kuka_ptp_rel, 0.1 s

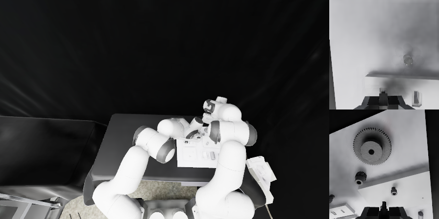R joints -10 41 -8 -90 8 100 46, 560 -399 103, -48 19 -85, -37 -93 0, 10. L joints -35 45 -10 -96 15 127 -4, 468 -171 36, -10 22 -97, -7 -98 -21, 8. Camera -77 38 1089, 66 -2 -75, -2 -100 1

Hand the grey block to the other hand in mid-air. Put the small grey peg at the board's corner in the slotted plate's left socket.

R: GRIP(0.0)
L: PTP_REL {A1 -0.03, A2 0.33, A3 0.02, A4 0.49, A5 0.01, A6 -0.12, A7 0.04}
L: GRIP(0.0)
